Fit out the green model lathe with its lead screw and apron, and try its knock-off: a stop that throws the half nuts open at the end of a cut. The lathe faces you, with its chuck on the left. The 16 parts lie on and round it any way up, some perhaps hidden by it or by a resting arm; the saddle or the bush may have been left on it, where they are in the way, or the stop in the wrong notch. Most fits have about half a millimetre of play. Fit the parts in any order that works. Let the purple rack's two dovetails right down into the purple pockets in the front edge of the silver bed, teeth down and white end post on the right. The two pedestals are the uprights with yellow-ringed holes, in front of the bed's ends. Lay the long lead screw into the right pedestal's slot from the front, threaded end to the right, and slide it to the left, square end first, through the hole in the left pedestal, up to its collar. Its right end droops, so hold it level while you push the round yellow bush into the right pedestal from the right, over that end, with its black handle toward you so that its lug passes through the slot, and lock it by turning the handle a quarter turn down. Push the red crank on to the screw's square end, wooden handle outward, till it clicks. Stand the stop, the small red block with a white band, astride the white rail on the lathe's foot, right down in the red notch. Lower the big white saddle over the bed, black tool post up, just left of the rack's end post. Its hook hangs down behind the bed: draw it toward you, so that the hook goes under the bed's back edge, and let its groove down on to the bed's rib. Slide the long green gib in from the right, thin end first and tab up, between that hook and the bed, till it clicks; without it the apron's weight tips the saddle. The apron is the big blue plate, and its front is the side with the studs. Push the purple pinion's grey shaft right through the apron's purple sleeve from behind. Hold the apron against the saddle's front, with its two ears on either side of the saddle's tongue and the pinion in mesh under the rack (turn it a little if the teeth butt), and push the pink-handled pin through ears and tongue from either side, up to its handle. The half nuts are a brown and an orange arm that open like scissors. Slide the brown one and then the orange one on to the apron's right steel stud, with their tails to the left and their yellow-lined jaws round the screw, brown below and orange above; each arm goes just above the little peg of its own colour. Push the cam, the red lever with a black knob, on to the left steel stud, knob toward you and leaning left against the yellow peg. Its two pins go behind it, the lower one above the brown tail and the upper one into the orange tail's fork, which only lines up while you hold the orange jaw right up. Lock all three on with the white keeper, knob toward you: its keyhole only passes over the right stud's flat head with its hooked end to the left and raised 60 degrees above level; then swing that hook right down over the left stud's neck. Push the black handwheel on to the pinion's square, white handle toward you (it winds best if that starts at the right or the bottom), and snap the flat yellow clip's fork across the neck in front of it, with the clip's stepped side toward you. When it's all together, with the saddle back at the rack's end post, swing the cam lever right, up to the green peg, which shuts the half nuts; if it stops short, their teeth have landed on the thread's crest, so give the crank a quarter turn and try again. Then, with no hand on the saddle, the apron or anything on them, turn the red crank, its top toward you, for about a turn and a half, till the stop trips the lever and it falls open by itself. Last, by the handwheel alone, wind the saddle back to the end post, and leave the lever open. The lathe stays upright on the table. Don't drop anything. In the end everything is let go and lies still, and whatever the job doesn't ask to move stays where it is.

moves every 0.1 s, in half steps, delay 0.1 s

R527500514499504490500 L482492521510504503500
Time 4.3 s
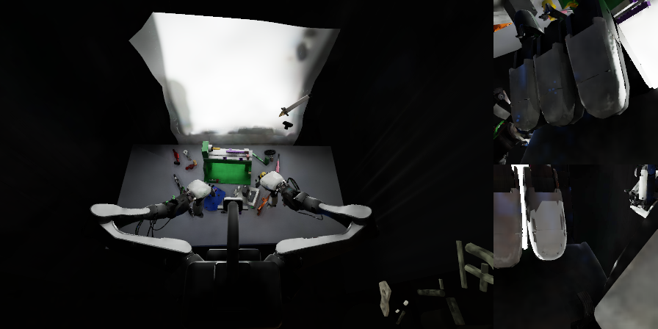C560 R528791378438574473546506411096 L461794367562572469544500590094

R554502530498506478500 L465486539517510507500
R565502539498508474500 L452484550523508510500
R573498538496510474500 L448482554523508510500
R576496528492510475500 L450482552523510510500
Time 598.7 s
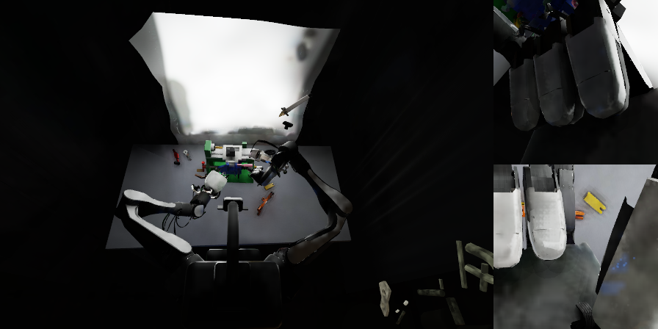C560 R508757404459544580509414551064 L474805396548586514543462582014

R426500528497518490522 L506526504523498512490
R428504528499516492516 L504526502521498512490
R428514526497518492515 L504526496521496510490
R430524527495520490512 L505524492521494508490
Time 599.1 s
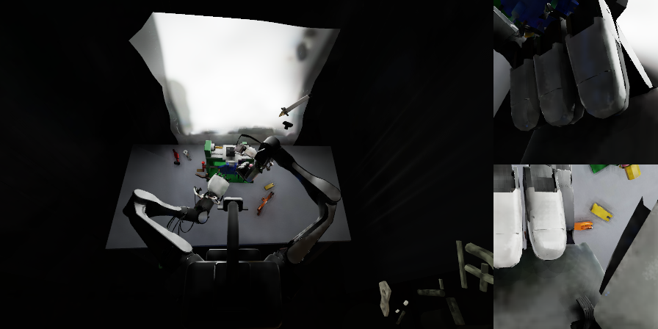C560 R496758410475549584511415552082 L474809397540587529546453576014

R428528526497518490510 L507524487521494508490
R430534525497516490507 L508524479522494506490
R434540525497516492505 L508526473524494504490
R438544525495516492500 L506526468524492504490
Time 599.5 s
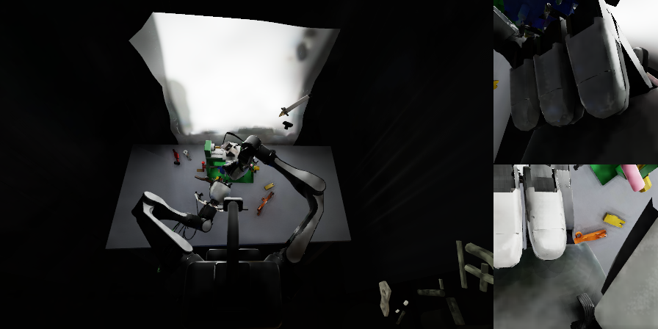C560 R484764415490553585513416553088 L475812394534583545545444569014

R440548525497518492500 L530524480511492493490
R442552524497518492500 L553522494497494482490
R444554520497516492500 L564514503496494480490
R448554520497514492500 L569504509492496479490
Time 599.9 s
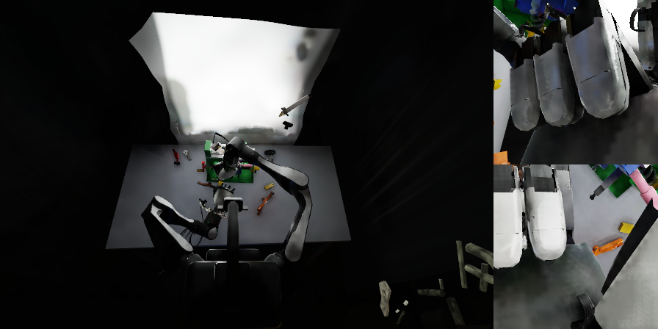C560 R474774420504555583514417554088 L481817391537579549538439570014

R450556522496514494500 L575502512488500477490
R452558522496516494500 L577498514488502477490
R469536514498510496500 L577494514490500477490
R486512505 L579492512490500477490
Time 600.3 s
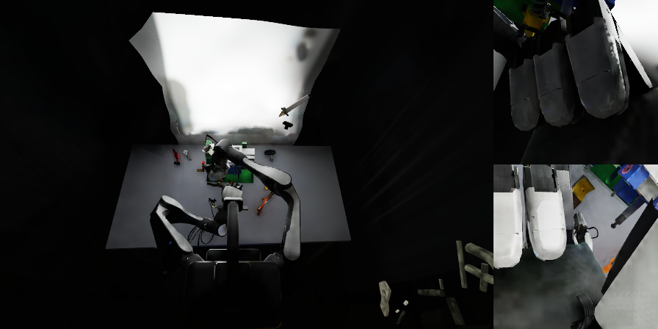C560 R465785423513557581516418555088 L494817394548577542527441576014

L577488512490502477490
R504498504 L552492508493502485490
R502498502 L541492509499498492490
L539494509501496492490
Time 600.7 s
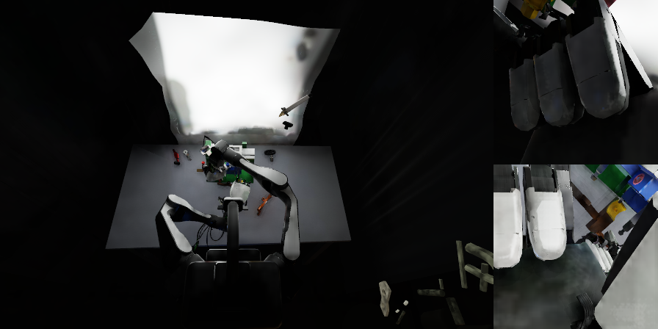C560 R465785423513557581516418555088 L505816396557573538521442579014

L541492509501496492490
L538492507500498494490
L529494508500498494490
L521496508
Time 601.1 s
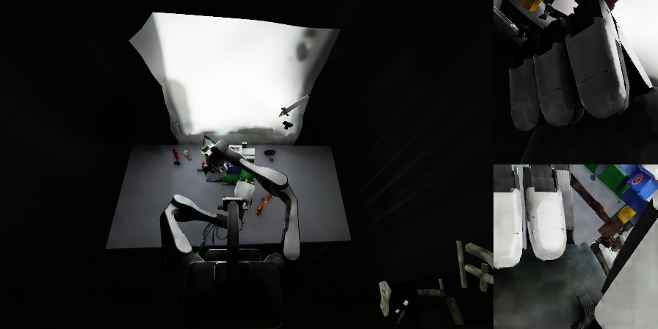C560 R465785423513557581516418555088 L512815397559571539517441579014

L518496505500498496490
L512496503
L508500507510492507490
L503506510519486514490
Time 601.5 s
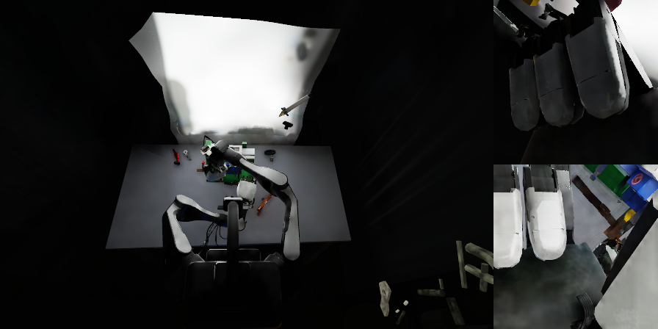C560 R465785423513557581516418555088 L514815398557570542516440578014

L508508507517488511490
L510508501517484513490
L506506498521478518490
L508504497515486509490
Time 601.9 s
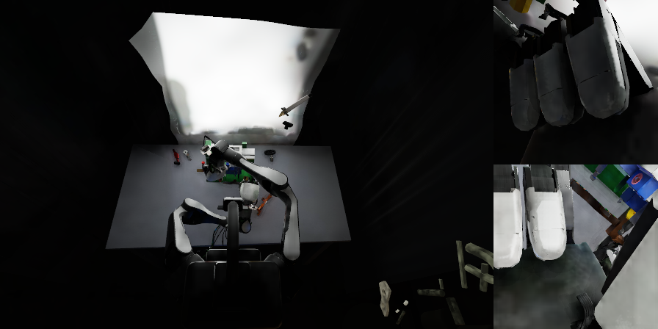C560 R465785423513557581516418555088 L513816400543569558514431571014

L511504493506498500490
L504500496
L498498502
hold
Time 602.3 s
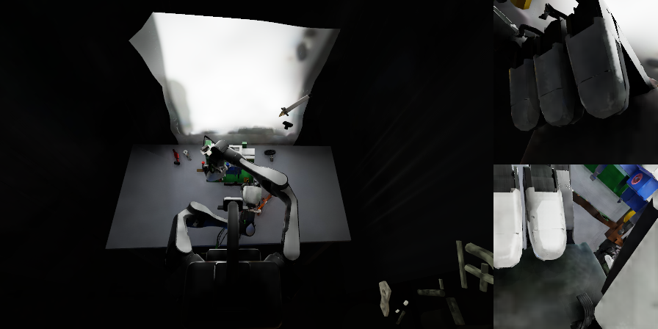C560 R465785423513557581516418555088 L515817398542568560514430570014

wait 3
L501498512502500502490
L500500520
L502500522504500502490
L503500514
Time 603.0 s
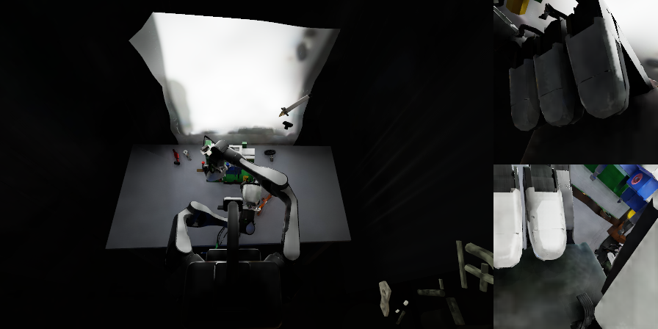C560 R465785423513557581516418555088 L514816402541567562514429569014

L503502510
L503502510502502500490
L501502514
L501502514504500502490
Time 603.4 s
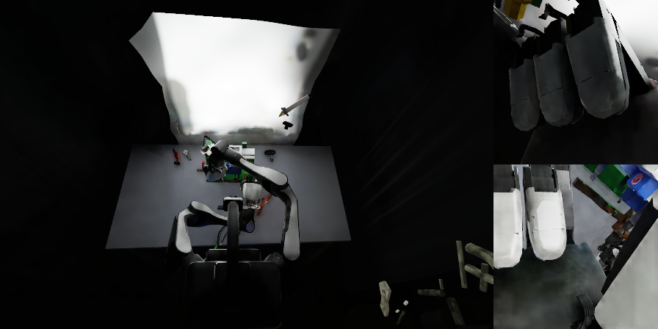C560 R465785423513557581516418555088 L514816404541566562515428567014

L501502510
L504502504
hold
hold
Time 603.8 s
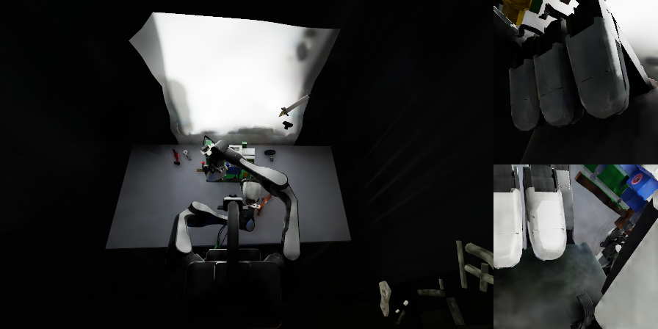C560 R465785423513557581516418555088 L514817406540566564515427566014

hold
hold
hold
hold
hold
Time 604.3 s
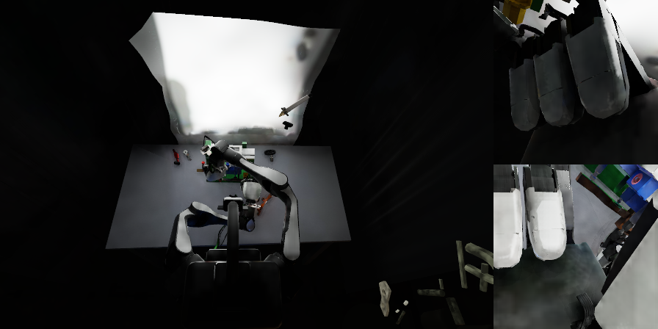C560 R465785423513557581516418555088 L515817405540566564515427566014

hold
L496500502504500498490
L492500503508502497490
L494504506
L494506506
L496504504
